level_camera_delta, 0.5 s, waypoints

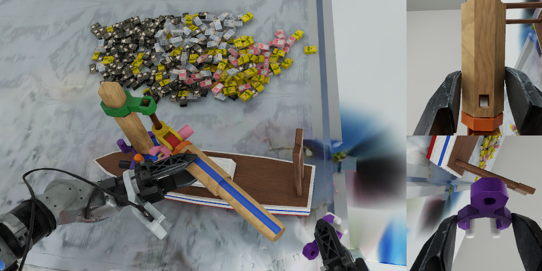R 55 592 215, -13 33 93, -33 -90 28, 47. L -135 557 334, 96 -1 26, 0 100 3, 36. Camera 717, -17 81 56, 98 21 0

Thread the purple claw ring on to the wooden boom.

R472479476528498528457 L499498503501499500464
